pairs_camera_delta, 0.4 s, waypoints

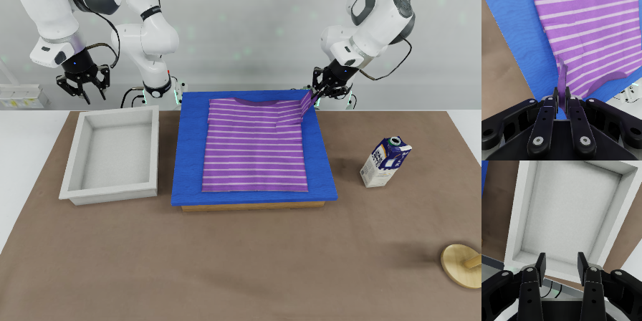R -432 -187 872, -1 58 82, -91 33 -24, 42. L 250 -213 979, -43 49 76, -86 -49 -17, 12. Camera 882, 1 -58 -81

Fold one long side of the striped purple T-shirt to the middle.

R: position x=+0 y=+1 z=+0 rotation rx=-0.2 ry=-0.6 rz=-0.4 grip=+1 | L: position x=+2 y=-2 z=+7 rotation rx=-1.8 ry=-0.9 rz=-0.1 grip=-12
